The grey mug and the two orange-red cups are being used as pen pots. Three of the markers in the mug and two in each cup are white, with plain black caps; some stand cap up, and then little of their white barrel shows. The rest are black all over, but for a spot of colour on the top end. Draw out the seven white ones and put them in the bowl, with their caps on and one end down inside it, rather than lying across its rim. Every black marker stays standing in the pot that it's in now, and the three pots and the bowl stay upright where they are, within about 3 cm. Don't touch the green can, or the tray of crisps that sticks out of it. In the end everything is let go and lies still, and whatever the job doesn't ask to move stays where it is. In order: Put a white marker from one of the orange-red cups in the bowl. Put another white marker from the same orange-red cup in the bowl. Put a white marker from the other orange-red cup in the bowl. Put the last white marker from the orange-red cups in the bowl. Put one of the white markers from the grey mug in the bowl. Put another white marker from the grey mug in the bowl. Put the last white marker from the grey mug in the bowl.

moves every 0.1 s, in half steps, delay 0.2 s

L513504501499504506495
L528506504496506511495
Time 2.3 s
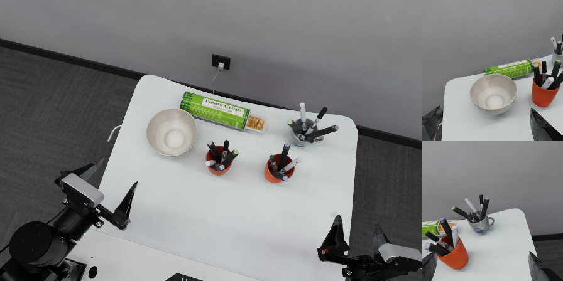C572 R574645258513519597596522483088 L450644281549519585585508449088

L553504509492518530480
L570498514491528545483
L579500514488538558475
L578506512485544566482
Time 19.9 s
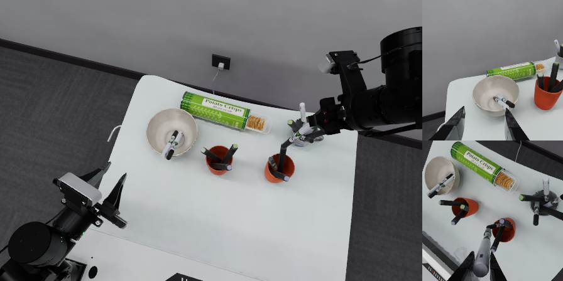C572 R544621302464590526591528529015 L449643282548518586587508451038

R366512534535516482490 L505506497
R366518534537516484490 L503506497
R367522536539516483490
R371534536537516484490
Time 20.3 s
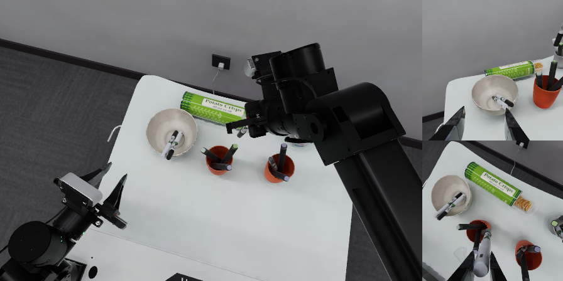C572 R519623305474588540594514530015 L449643282548519585586508449038

R372540533536516484490
R374544533534516485490
R376548532534514487490
R393558527529512490490
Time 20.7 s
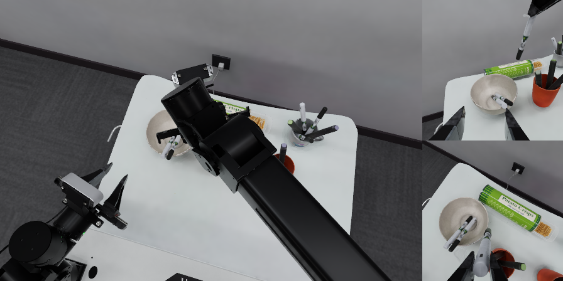C572 R492630309485579559596498527015 L449644281549519585586508449038

R409562525523512493490
R445548522518510496490
R472534514512508499490
R493506514509508502490
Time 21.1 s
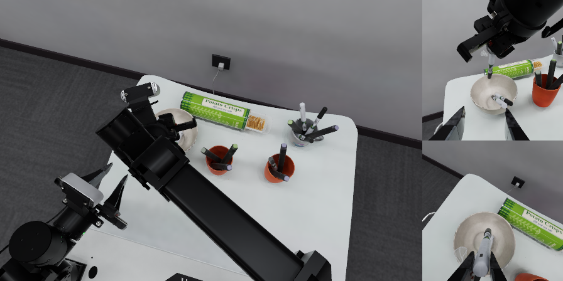C572 R468645312494570571596485523015 L449644281549519585585508449038

R498498511506506501490
R502494508506504501490
R503496505506504499490
R503494505506504499490
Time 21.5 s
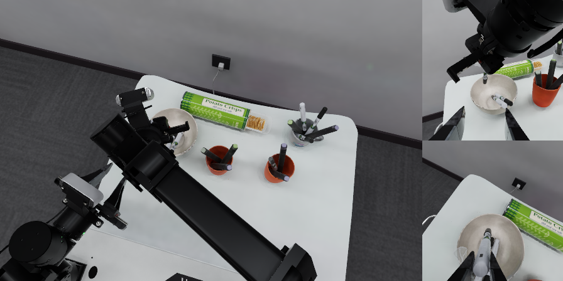C572 R465648313495568573597485521015 L449644281549519585585508449038

R503490505506504499490
R501492504
R498496502
hold
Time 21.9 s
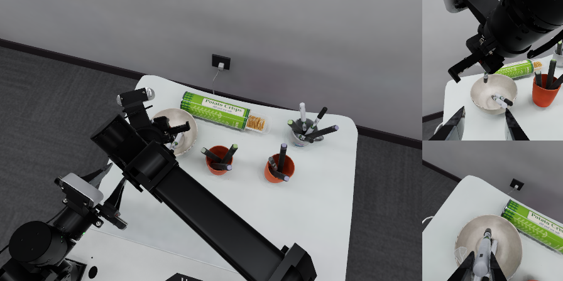C572 R466648314496567574597484519015 L449644281549519585585508449038

hold
hold
hold
R491516494
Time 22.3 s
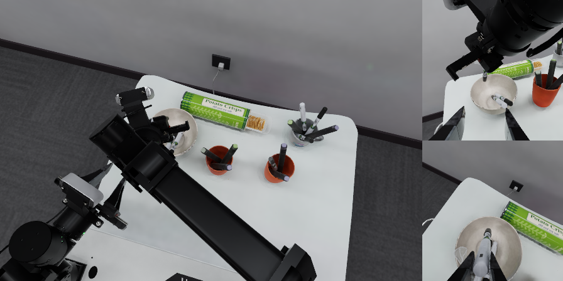C572 R466647314497567575597484519015 L449644281549519585585508449038

R483530487
R481560486
R485580489
R493572497
R498550500
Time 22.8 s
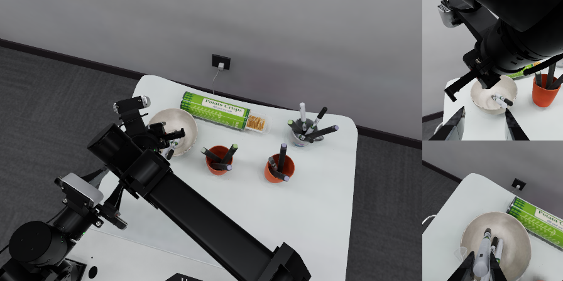C572 R463655312496567574597484519015 L449644281549519585585508449038

R498518502501502504516
R500504502500502502516
R502500500500500500512
R502500500
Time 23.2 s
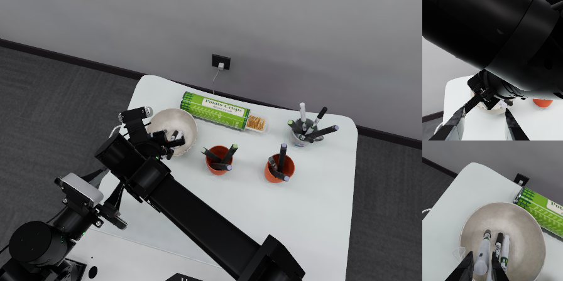C572 R462663311497567574597484519023 L449644281549519585585508449038

R501486496
R500472492
R523460483498500498500
R546452476495500497500
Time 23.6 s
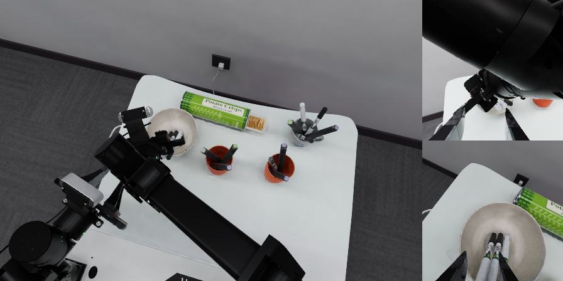C572 R462663311497567575597484519029 L449644281549519585585508449038

R586458472487502495500
R616470469479500490500
R634480466472500485500
R637484463470498482500
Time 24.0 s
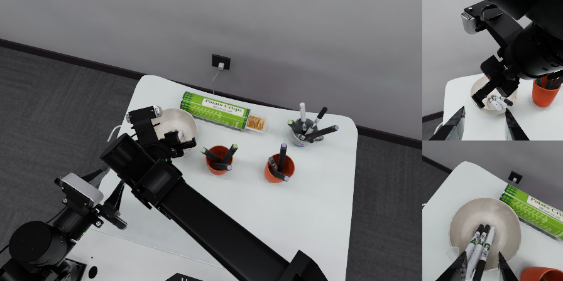C572 R469655307498569573597483519029 L449644281549519585585508449038

R636490459465496481500
R638494456463496481500
R640500458465496481500
R640504456466496483500
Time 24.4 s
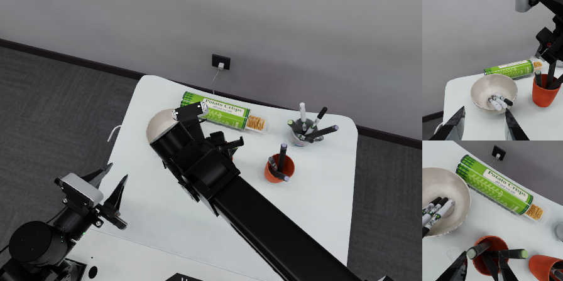C572 R495650302507580560595477520029 L449644281549519585585508449038

R629514461472496485500
R618520467478496490500
R577522478485494495500
R547522488492494500500
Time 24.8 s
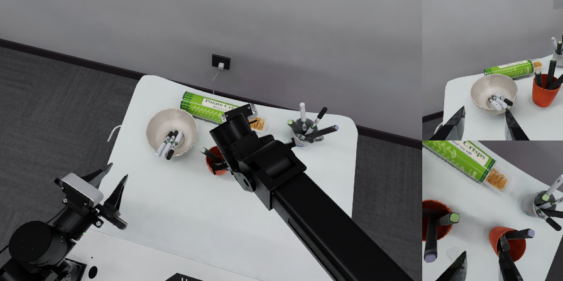C572 R525650295517588543592471524029 L449644281549519585585508449038

R515514493496494501500
R505506495
R499502494
R499502494
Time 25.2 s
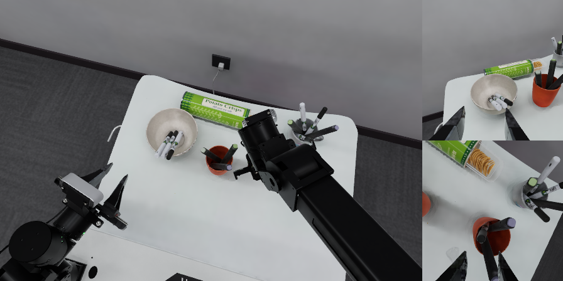C572 R534653294518590540591470527029 L449644281549519585585508449038

R501504494
R500504492
R501502494
hold
hold
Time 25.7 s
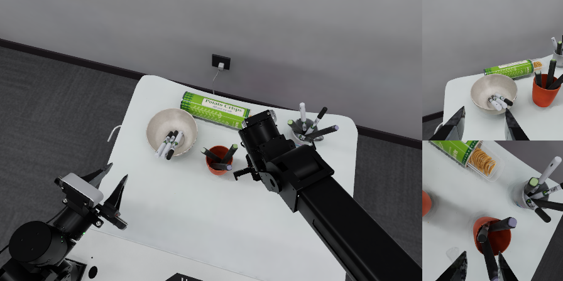C572 R534654293517590540591470528029 L449644281549519585585508449038

hold
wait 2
R500512498
R500524498
R503544505504500501500
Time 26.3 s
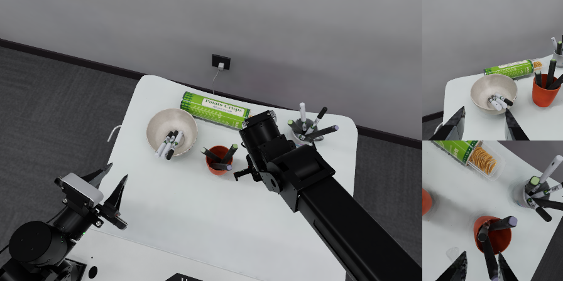C572 R534654293517590539591471528029 L449644281549519585585508449038

R504558511507498503500
R505554515
R506544517
R503536516
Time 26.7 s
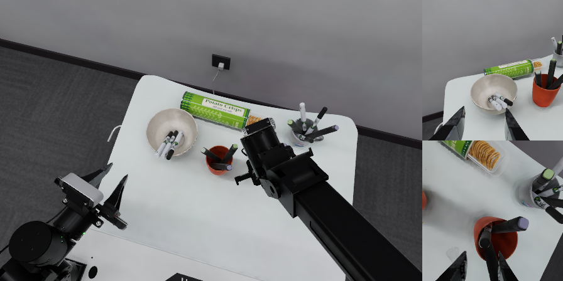C572 R535662293516590540591471528029 L449644281549519585585508449038

R505534513
R502520508502500500478
R499508504502500500478
R498500502500500500488
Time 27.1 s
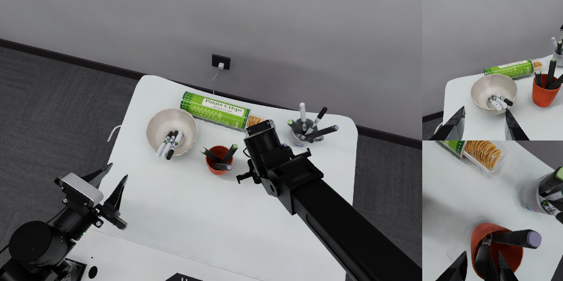C572 R536668295516590541591471528024 L449644281549519585585508449038

R498500500500500500495
R498500500500500500495
R498500500500500500495
R494484499
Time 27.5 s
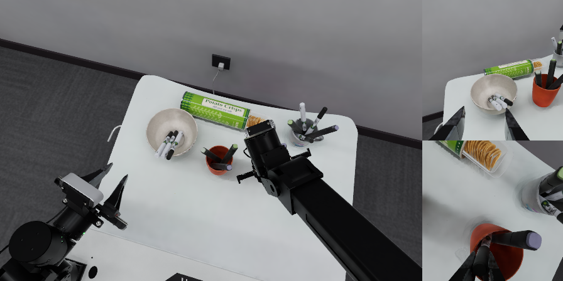C572 R537669295516590541591471528013 L449644281549519585585508449038

R489466498
R481432496
R476410493
R474400491
R477402488
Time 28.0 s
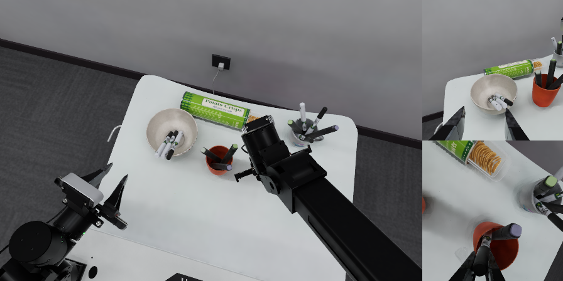C572 R534660295515590541591471529013 L449644281549519585585508449038

R476388485502502498490
R472372483504502501490
R455382491511500504490
R441402500514500507490
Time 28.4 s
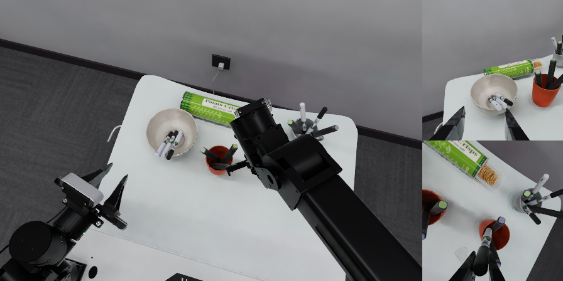C572 R528638294514589543591472529013 L449644281549519585585508449038

R404450520517498511490
R377484538521498514490
R364520551524496517490
R363534558529498520490
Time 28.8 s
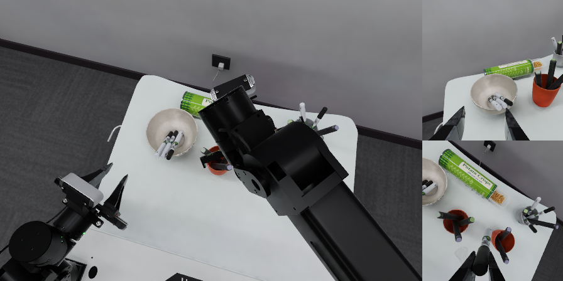C572 R512621296506585553592475529013 L449644281549519585585508449038

R370550562531498522490
R372562562531498522490
R393580553526500517490
R411588543521500514490
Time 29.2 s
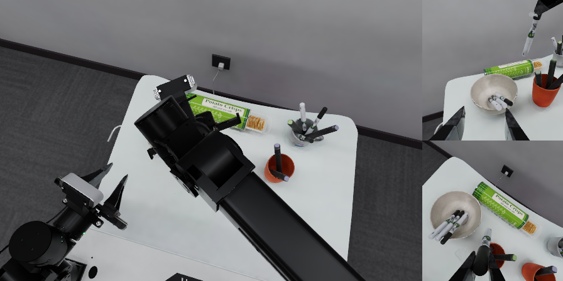C572 R487630305495576565593481530013 L449644281549519585585508449038

R445568530515502511490
R470544521512502508490
R486514513509504506490
R491502508507504503490
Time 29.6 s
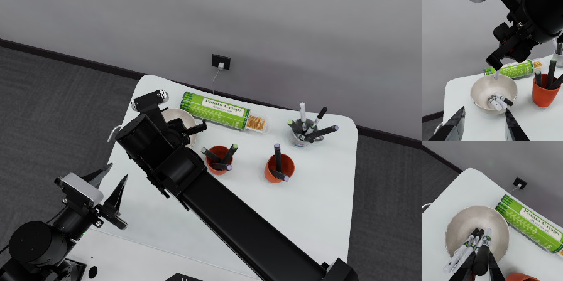C572 R473647310489570571594484530013 L449644281549519585585508449038

R495498505
R497498503
R497496505
R497496505
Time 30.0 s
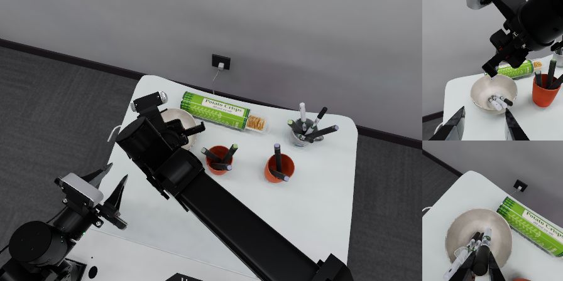C572 R472648311489568572594484530013 L449644281549519585585508449038

R497498503
hold
hold
hold
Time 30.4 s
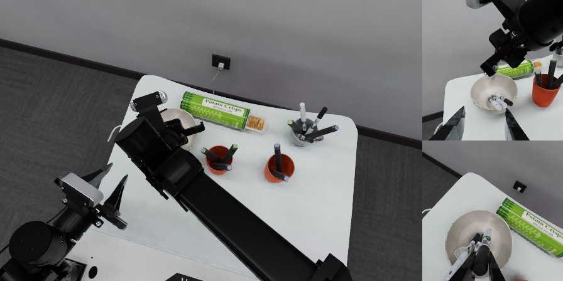C572 R472648312489567573595484528013 L449644281549519585585508449038

hold
R500516502
R498534502
R500564500
R500582500
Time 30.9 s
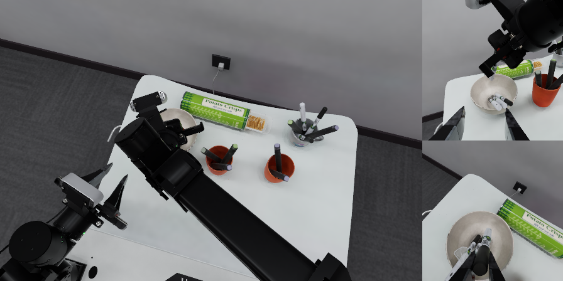C572 R472648312489566574595485528013 L449644281549519585585508449038

R500568502
R501546504
R501516504501498504518
R501504504500498502518
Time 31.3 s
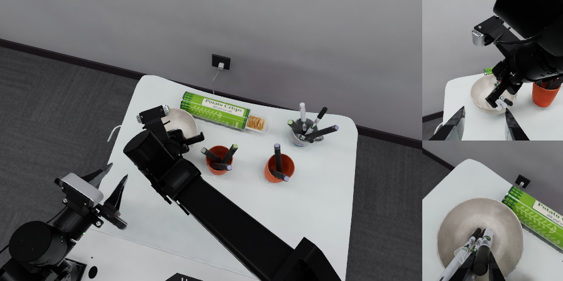C572 R472663311490567573595484528013 L449644281549519585585508449038

R500500502500498500514
R500498500
R499482494
R498466490
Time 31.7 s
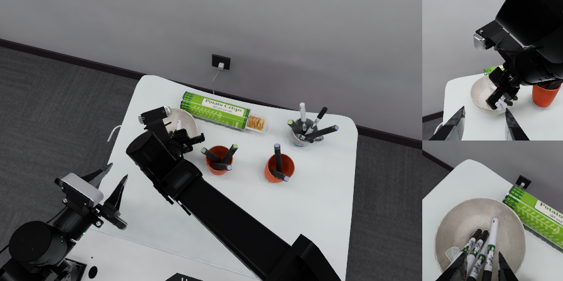C572 R472664312489567574595485528030 L449644281549519585585508449038

R524448481498500500500
R552438475
R599452473494502501500
R627468471490502502500
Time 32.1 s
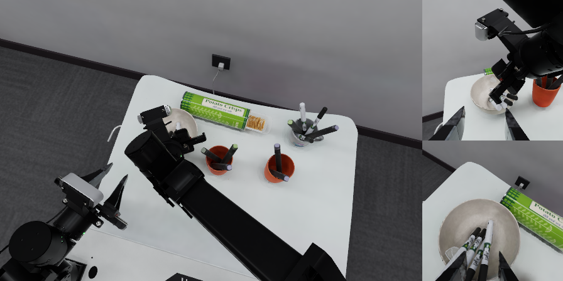C572 R474657309489567574595485528030 L449644281549519585585508449038

R642478476488504502500
R638480477489502504500
R636488475489500504500
R636494475486502503500
